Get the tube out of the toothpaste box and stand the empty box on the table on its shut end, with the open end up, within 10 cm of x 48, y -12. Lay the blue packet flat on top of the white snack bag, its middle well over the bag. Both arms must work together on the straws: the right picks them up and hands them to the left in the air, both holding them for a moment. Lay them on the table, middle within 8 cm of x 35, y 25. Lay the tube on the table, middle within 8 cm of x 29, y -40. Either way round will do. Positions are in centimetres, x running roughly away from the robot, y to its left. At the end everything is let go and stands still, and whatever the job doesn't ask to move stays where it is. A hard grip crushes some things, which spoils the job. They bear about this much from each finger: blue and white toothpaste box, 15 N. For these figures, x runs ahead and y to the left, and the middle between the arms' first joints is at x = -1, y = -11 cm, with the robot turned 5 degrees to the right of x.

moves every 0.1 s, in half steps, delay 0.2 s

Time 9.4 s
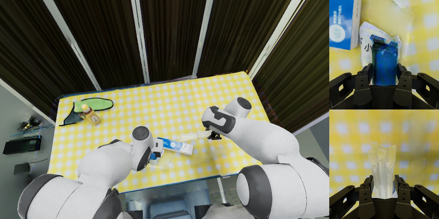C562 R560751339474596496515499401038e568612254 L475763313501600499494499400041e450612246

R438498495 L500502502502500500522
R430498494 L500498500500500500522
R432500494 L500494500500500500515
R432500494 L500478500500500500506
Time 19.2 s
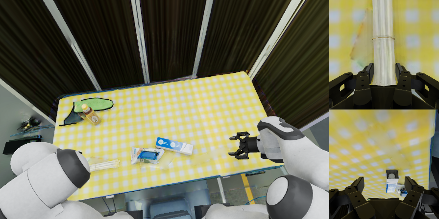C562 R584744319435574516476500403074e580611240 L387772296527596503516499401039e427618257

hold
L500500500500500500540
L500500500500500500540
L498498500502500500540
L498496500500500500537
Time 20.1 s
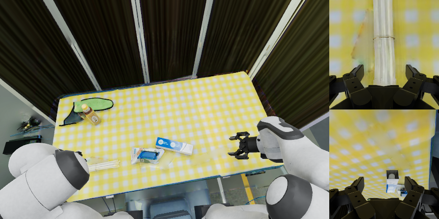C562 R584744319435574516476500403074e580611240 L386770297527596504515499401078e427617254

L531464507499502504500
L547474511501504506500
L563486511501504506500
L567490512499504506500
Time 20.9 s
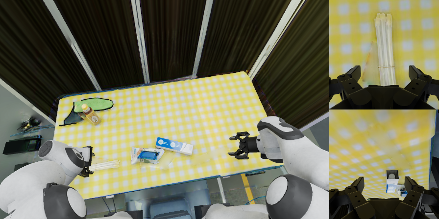C562 R584744319435574516476500403074e580611240 L405758301522598503509501400085e432611234

L566488516501504506500
L569488514501504506500
L567488514501504506500
L567488514501504504500
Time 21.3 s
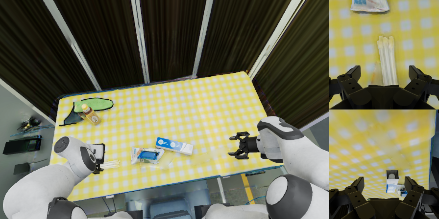C562 R584744319435574516476500403074e580611240 L419755304518598503505502400085e435610228

L569488514501504504500
L569488514501504504500
L568488516501504506500
L567488514501506506500
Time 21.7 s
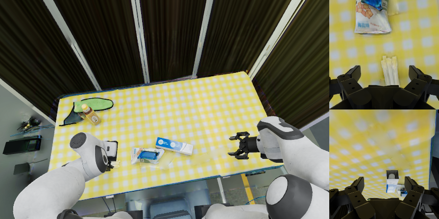C562 R584744319435574516476500403074e580611240 L433753307515599503501503400085e438610224

L567488514501506506500
L567486514501504504500
L567488514501504504500
L567488514499504504500
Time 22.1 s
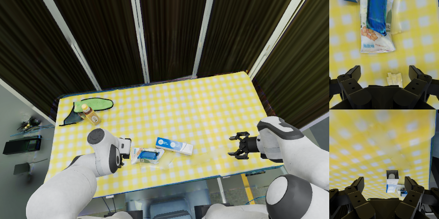C562 R584744319435574516476500403074e580611240 L447750310511599503496504400085e440610223

L569488514499504504495
L568490516499504504495
L566498516501504506500
L566504516501506506500
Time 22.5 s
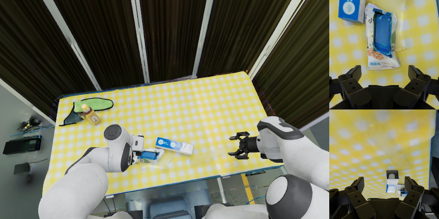C562 R584744319435574516476500403074e580611240 L459747313509600503493504400081e443610224

L568508516501506504500
L568508516499504504500
L566510516499504504500
L568510518501504506500
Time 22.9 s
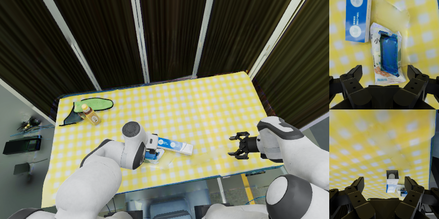C562 R584744319435574516476500403074e580611240 L475748316505600504488504401080e447610231

L568510516501504506494
L568510516501504504494
L568510516501506504500
L568510516499506504500
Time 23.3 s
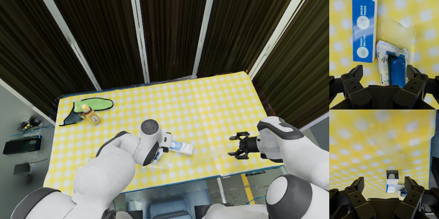C562 R584744319435574516476500403074e580611240 L488749319501600504484505401075e450611238

L568510516499504506500
L564508516499504506500
L539506510
L531506507502502502500
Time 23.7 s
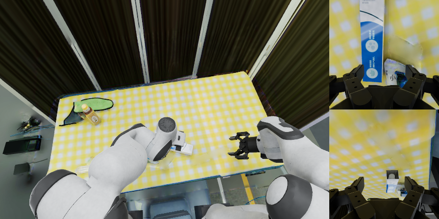C562 R584744319435574516476500403074e580611240 L503751323498600505479504402073e454613246

L529506506
L539506508502502502500
L533506507
L521504505
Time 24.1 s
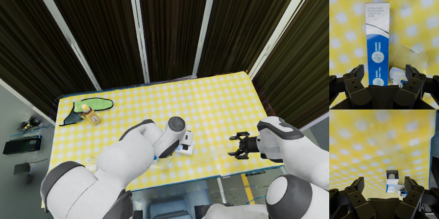C562 R584744319435574516476500403074e580611240 L509752324497600506478505403073e457615250

L518504503500502502500
L516506500
L516504502
L516504504
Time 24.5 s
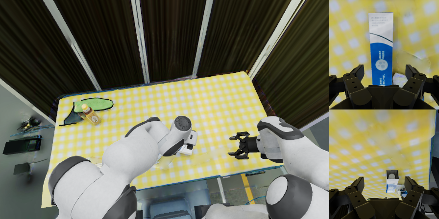C562 R584744319435574516476500403074e580611240 L514753325495600506476505403073e459616253

L512504502
L510504499
L508502499
L506502501
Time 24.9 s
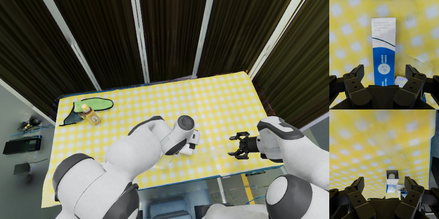C562 R584744319435574516476500403074e580611240 L516753326495600506476505403073e459617254

L504502499
hold
hold
hold
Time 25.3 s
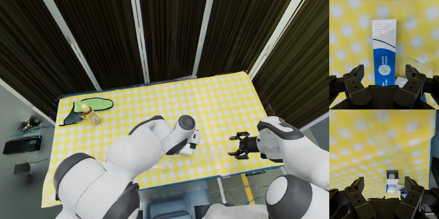C562 R584744319435574516476500403074e580611240 L517753326495600506476504403073e460617255

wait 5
L500508502500502502500
L500516502
L499536504500500500494
L499548506500500500494
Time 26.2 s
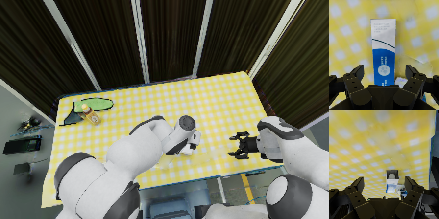C562 R584744319435574516476500403074e580611240 L516755326494600505475504403073e460618257

L499554506
L501546506
L501532506
L500516502
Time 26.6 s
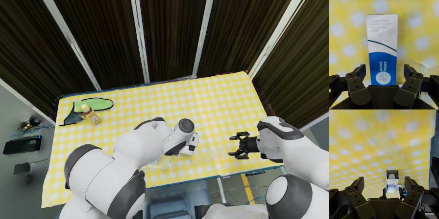C562 R584744319435574516476500403074e580611240 L516765327494600505475503403067e463621263

L500514502
L500516502
L500520502
L501518504
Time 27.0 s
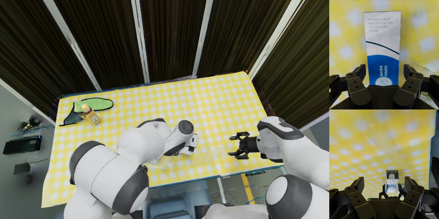C562 R584744319435574516476500403074e580611240 L516769327494600505475504403067e464623266

L501510504
L502510502500500500494
L500514502500500500494
L500512502
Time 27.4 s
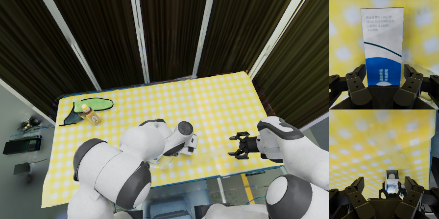C562 R584744319435574516476500403074e580611240 L516772327494600505475503403065e465625268

L500506502
L502500500
L502498500500498500494
L500498502500498500494
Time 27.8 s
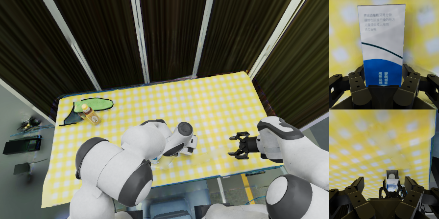C562 R584744319435574516476500403074e580611240 L516773327494600505475503403061e466626269

L500500502
hold
L500500500500502500495
L500498500500502500495
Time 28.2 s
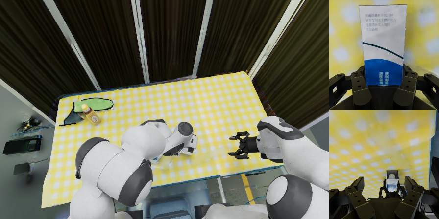C562 R584744319435574516476500403074e580611240 L516773327494600505476503403055e466626269

hold
hold
hold
hold
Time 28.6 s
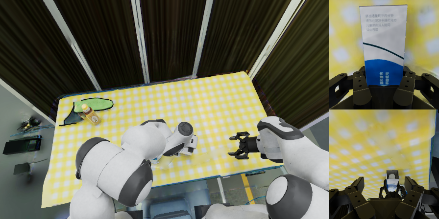C562 R584744319435574516476500403074e580611240 L516773327494600505475503403051e466626269

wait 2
L500492500
L500486500
L501468506501498504500
L501458510501498506500
L500454526504500515500
L501460536505500521500
L502466541508500527500
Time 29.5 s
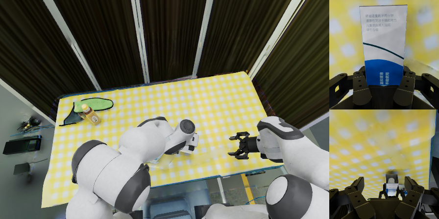C562 R584744319435574516476500403074e580611240 L515765330489599506475503403051e466624266

L507466537508500529500
L509464522509498534500
L512460512509498536500
L518462503511500538500
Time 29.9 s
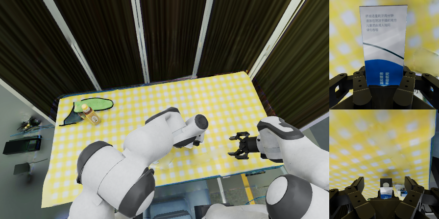C562 R584744319435574516476500403074e580611240 L515759336471595511475503403051e469624264

L518466501511500538500
L516478504510500530500
L514484504507498523500
L505490505504498513500
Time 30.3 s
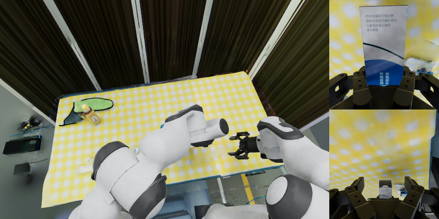C562 R584744319435574516476500403074e580611240 L519751335447583517474503404051e477628264

L503494505503500508500
L501498504
L499500504
L501500504
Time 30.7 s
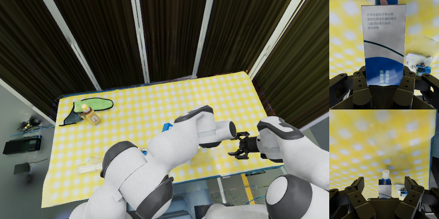C562 R584744319435574516476500403074e580611240 L520749335440578518474502404051e481630265

hold
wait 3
R494502501 L500508502499500496500
R490504503 L498514502497500492500
R473514508 L492530503495500479500
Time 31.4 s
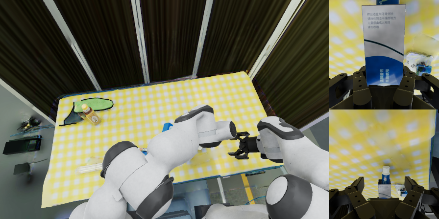C562 R584744319435574516476500403074e580611240 L520750336440578519474503404051e480630265

R460520512 L485538504494500473500
R443528514 L481546503491500464500
R439528517 L484550502491500464500
R439528517 L488552498491500462500
